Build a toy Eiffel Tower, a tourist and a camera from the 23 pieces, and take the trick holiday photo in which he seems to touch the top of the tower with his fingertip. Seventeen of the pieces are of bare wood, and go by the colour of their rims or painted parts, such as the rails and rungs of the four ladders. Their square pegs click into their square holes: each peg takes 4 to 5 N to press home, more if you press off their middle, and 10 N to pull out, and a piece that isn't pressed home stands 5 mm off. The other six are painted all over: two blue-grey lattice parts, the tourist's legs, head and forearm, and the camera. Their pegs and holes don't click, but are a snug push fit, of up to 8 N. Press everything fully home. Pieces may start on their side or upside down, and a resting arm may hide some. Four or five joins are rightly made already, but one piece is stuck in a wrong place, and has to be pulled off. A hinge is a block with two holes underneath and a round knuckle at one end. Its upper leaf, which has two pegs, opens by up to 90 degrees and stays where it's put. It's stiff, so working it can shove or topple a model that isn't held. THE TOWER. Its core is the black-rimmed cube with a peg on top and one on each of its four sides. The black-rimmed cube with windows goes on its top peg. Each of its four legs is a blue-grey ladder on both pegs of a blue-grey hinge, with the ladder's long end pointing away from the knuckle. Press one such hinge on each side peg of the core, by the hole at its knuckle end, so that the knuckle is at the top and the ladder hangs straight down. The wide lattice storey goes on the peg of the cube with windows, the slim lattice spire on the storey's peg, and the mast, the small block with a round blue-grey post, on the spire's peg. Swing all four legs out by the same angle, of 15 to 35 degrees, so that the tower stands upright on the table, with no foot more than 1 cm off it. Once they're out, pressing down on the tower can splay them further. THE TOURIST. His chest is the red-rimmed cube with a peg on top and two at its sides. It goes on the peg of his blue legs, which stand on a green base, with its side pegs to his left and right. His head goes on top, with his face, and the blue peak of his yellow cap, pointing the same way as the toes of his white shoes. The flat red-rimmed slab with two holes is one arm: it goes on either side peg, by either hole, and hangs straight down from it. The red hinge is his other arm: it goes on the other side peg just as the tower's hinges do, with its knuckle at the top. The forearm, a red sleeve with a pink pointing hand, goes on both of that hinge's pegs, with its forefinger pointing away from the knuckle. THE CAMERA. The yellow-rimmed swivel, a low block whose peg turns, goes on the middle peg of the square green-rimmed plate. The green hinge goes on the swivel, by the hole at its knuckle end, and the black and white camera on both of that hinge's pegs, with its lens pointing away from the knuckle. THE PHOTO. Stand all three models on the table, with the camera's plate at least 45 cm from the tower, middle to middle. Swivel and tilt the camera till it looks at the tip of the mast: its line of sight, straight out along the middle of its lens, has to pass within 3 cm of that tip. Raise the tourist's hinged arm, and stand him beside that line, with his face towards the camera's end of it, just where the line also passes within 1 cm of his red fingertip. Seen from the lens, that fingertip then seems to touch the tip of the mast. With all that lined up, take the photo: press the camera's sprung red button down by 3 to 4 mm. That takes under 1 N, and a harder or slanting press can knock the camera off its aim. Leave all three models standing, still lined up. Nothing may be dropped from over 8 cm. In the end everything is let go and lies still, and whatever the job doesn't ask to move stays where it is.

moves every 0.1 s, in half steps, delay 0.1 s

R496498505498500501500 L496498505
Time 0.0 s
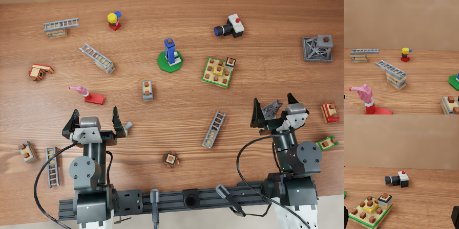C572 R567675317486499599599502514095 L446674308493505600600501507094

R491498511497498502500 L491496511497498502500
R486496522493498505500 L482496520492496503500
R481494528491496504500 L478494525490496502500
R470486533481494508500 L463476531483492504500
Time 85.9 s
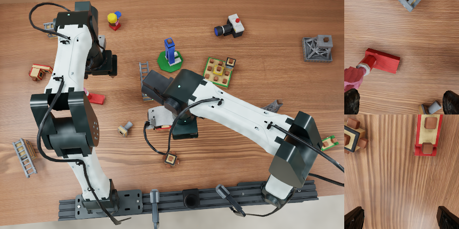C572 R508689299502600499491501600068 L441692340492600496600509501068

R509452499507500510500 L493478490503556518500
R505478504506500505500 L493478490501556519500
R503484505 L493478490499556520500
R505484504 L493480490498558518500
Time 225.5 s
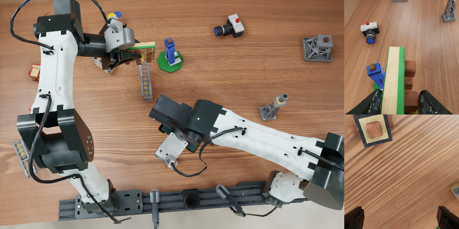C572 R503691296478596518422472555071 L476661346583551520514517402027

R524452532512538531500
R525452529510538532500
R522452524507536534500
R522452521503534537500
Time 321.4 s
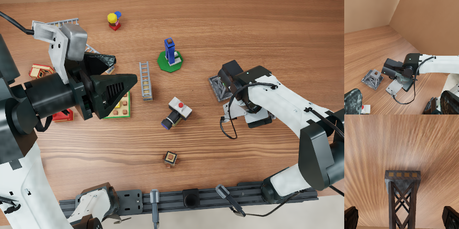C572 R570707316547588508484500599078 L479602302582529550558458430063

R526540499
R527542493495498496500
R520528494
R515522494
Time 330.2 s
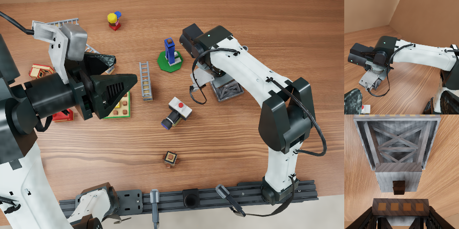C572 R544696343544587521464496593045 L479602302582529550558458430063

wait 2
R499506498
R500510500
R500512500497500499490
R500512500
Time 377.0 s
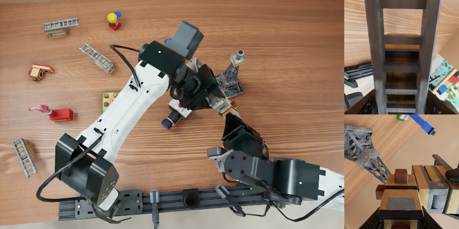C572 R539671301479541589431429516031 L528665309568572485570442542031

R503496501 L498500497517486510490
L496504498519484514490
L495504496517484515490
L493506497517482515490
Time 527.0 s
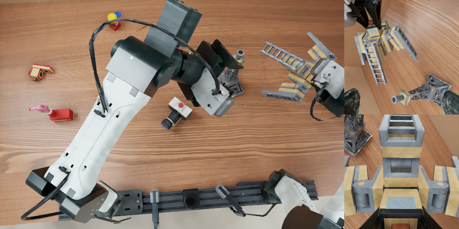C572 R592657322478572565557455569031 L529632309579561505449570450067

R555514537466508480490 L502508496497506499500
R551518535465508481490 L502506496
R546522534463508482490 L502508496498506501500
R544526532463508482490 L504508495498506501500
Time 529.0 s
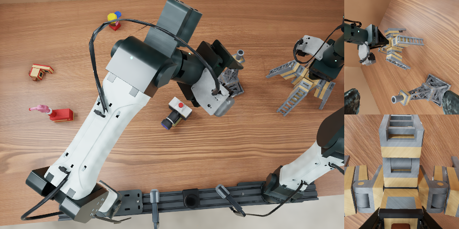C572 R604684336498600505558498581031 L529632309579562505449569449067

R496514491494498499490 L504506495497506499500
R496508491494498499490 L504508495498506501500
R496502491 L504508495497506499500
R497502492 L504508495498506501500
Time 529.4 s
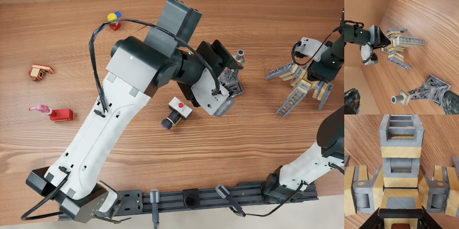C572 R604686336498600504558498581031 L529632309579562505449570449067

R497502492 L502508496498506501500
R497502492 L502508496498506501500
R497502492 L502508496497506499500
R497502492 L502508496497506499500
R497502492 L504508495497506499500
R495502493 L503508493497506499500
R497502495 L503508493496506501500
R497502495 L503508493497506502500
R498502494 L503508493498506501500
R498502494 L503508493498506501500
R498502497 L502508496497506499500
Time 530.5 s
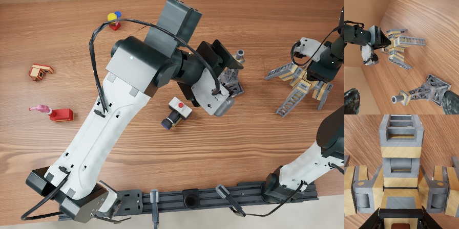C572 R603686336498600503558498582031 L529632309579562505449570449067

L502508496498506501500
L502508496498506501500
L503508493497506499500
L502508496497506499500
L502508496496506501500
L503508493497506502500
L503508493497506499500
R499506498 L504506495497506499500
R498512501 L504508495498506501500
R497514499 L503508493498506501500
R497514502501500502490 L502508496498506501500
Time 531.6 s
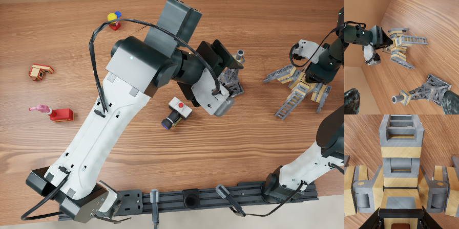C572 R602688335497600501557501582031 L529632309579561505449570450067

R498510504 L502508496497506499500
R501506504 L502508496497506499500
R502504506 L503508493496506501500
R502506506 L503508493496506501500
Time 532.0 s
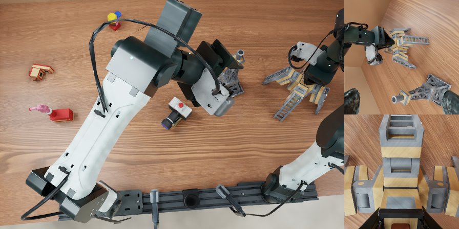C572 R602689334497600500557502582031 L529632309579561505449570450067

R502504506 L503508493498506501500
R502502506 L503508493498506501500
R502502506 L503508493498506501500
R502502506 L502508496498506501500
R502502506 L502508496498506501500
R502502506 L502508496496504501500
R502502506 L502508496496504501500
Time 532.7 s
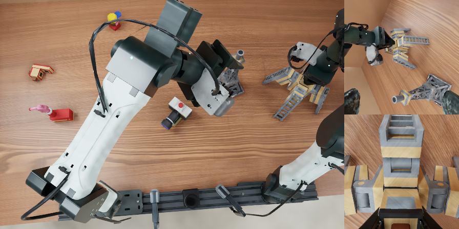C572 R602689335497600501557501582031 L529632309579561505449570450067

L502508496496504501500
L502508496496504501500
L502508496496504501500
L502508496496504501500
L502508496496504501500
L502508496496506501500
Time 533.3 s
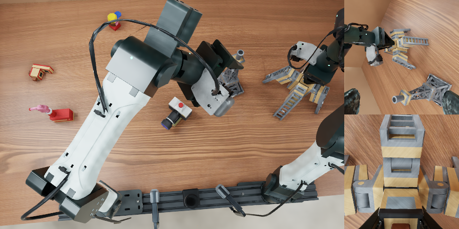C572 R602689335498600502557500582031 L529632309579562505449570450067

L502506496
L506504498
L506504501
L506504501
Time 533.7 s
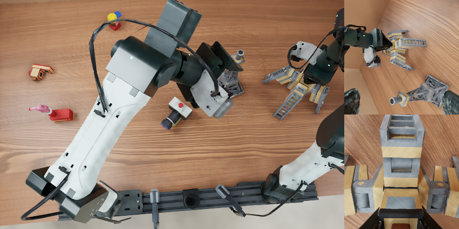C572 R602689335498600502557500582031 L529632308578562504448569450067

R500500500500500500538 L506504501
R500500500500500500538 L506504501
R500476500502500499522 L491498494500500500500
R500452500 L478492489502498499500
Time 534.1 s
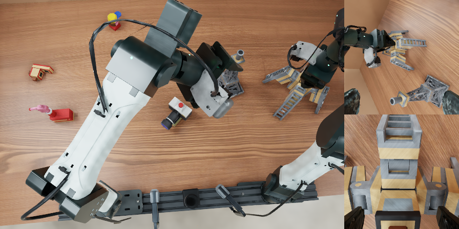C572 R602689335498600502557500582067 L529632307578562504448569450067

R499424503506500498500 L457482476506498498500
R501406512511500495500 L438472463508498497500
R490402510519496492500 L432462455511500495500
R478402510524494488500 L434462453513502494500
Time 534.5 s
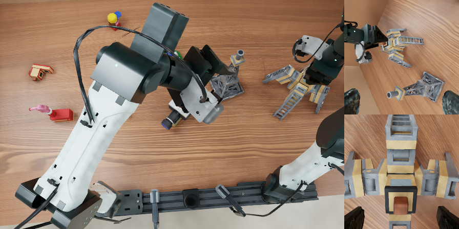C572 R602679336499600505557497582067 L521628303579562507449571451067

R473402504527492486500 L440468459511504495500
R472390498533492487500 L448472463511504495500
R470388492535492488500 L453470467511504495500
R466388487534492489500 L454464466513504494500
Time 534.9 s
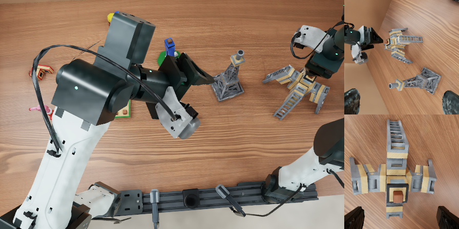C572 R596667337502598518552483584067 L511623296579560510450574454067

R478418489523496491500 L471470476513504494500
R478420486524496493500 L480470482514504493500
R475418481526496492500 L480476482511504495500
R467402477533494492500 L475476481508502497500
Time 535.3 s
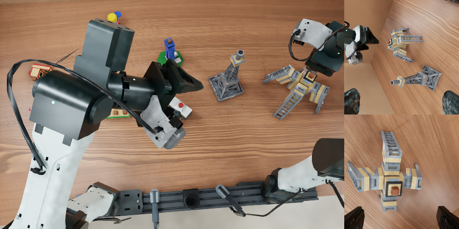C572 R591657336504596529547473584067 L506620293580558511451576457067

R467390470538494491500 L484478487508502497500
R469390466539494493500 L493482493509502496500
R469396466537494494500 L496490498505502497500
R469400463535494495500 L496492498
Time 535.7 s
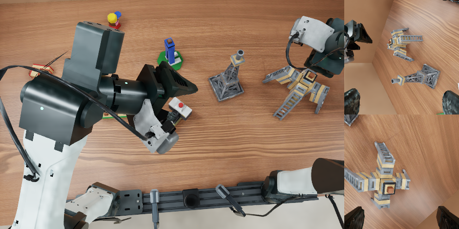C572 R585643332504589546542457580067 L504619292581558512451577459067

R470402460535494498500 L497492499
R472402456535494498500 L499494498
R460422484528494495500 L499494498
R449440514520492491500 L499494498
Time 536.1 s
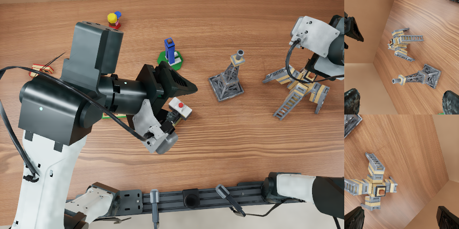C572 R576629328501578562535442573067 L504619292581558512451577459067

R459464526512496492500 L499494498
R469492543502502489500 L499494498
R470508552496504488500 L497494499
R468514559495504486500 L497494499
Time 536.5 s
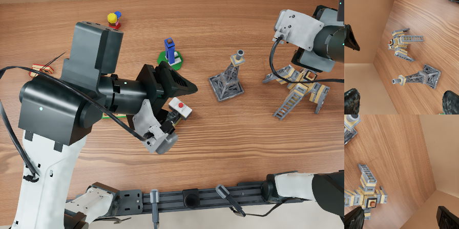C572 R568630336501579561529441576067 L504619292581557512451577459067

R465518558495506486500 L499494498
R461516556497506485500 L499496498
R460514555499506484500
R458516551500506483500
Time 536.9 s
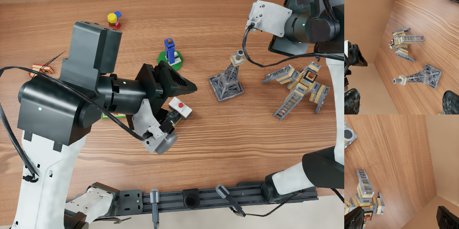C572 R560635345506582557524443579067 L504618292581557512452578460067

R455520548500504483500
R455520544502504482500
R452522540503504483505
R450522540505504482505
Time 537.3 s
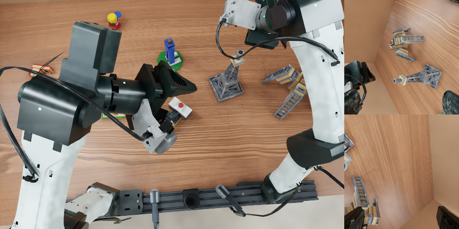C572 R549643353512583555517444581071 L504618292581557512452578460067

R447522539505504482500
R445524536505502482500
R446526530505502482500
R445528526506502481500
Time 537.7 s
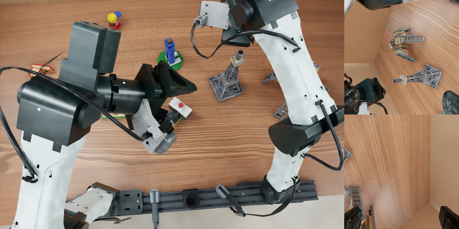C572 R539650358517582554511444582072 L504618292581557512452578460067

R445530516507502478500
R447536508506502477500
R449536504507502475500
R470542484507502471500
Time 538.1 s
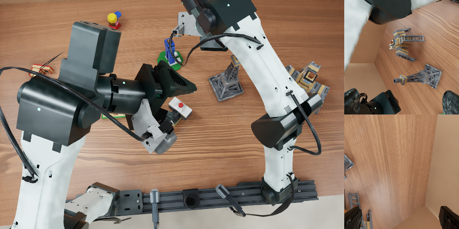C572 R528658359524581554502444583072 L504618292581557512452578460067

R489548466506502467500
R505546455503502466500
R520518448507502468500
R532500444514500471500
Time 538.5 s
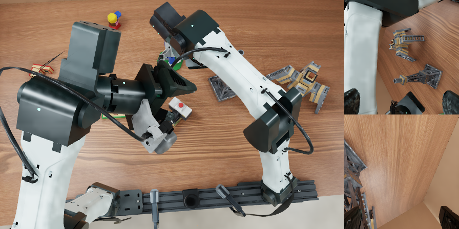C572 R524673352538578551490449586072 L504618292581557512452578460067

R535498444515498473500
R536510451506496469500
R536522458497494468500
R529512475497494475500
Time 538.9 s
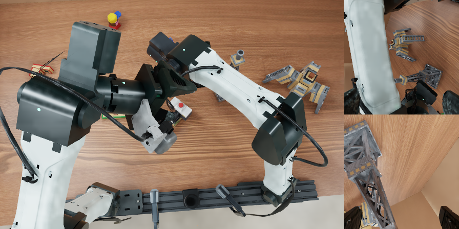C572 R529680342548572551479454586072 L504618292581557512452578460067

R525514487488494476500
R522516497481492476500
R522532500470492474500
R519550504461490471500
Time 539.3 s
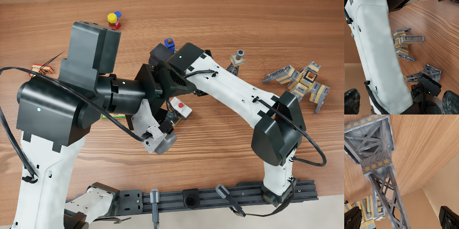C572 R532684339554571546472464589072 L504618292581557512452578460067

R513554505457492476500
R512542506461492483500
R506524505472494491500
R507516507480494492500
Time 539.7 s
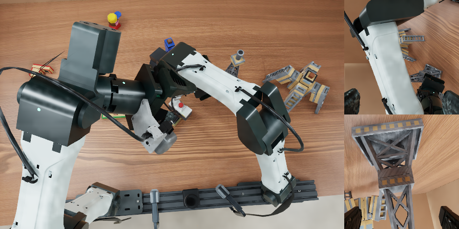C572 R534694339561573532466487593072 L504618292581557512452578460067

R511512509483496493500
R515512511484498491500
R515510511487498492500
R512506511490498492500
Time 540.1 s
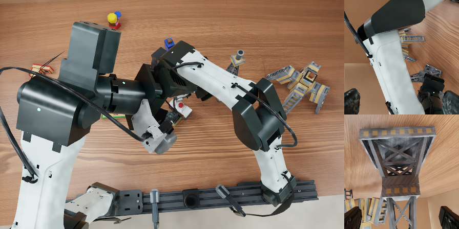C572 R535697339563573528465494593072 L504618292581557512452578460067

R511504509491498494500
R512506511491498494500
R515506511491498494500
R512504511493498493500
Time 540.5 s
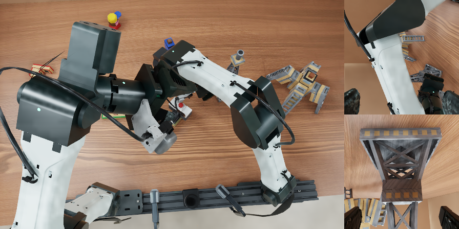C572 R537698339563573526465497593072 L504618292581557512452578460067

R508502509494498495500
R506500508497498495500
R506498508
R506498508
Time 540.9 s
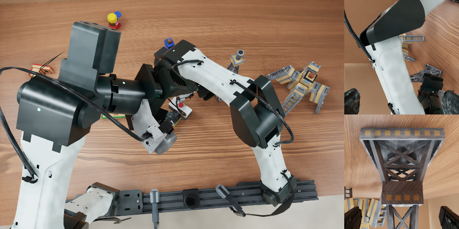C572 R537699340564572526464499593072 L504618292581557512452578460067

R506498508
R506498508
R506498508
R506496508
R505494507
R502492506
R501494504
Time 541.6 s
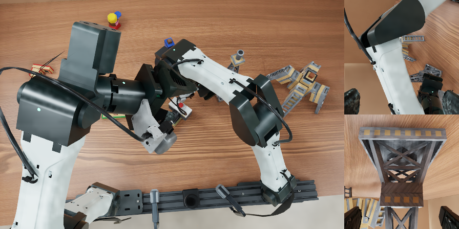C572 R537699340564572525464500593072 L504618292581557512452578460067

R501494504
R502494503
R502494503
R502494503
R502494503
R502494503
R501494504
R501496504
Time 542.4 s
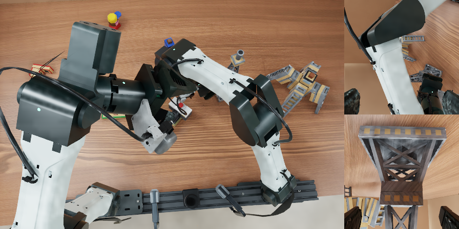C572 R538698340565572525464500593072 L504618292581557512452578460067

hold
hold
hold
R512506506
R524514510504500499500
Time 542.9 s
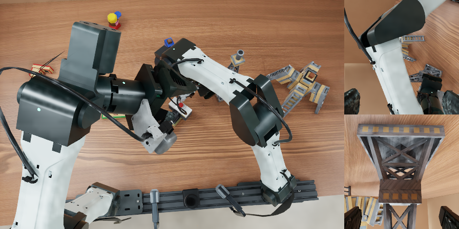C572 R538698341565572525464500593072 L504618292581557512452578460067

R532522512
R537522504
R526508499
R520502498
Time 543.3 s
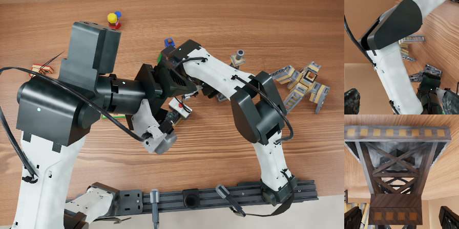C572 R542704343566571525464500593072 L504618292581557512452578460067

R518500497
R519498499
R519494499
R516492499
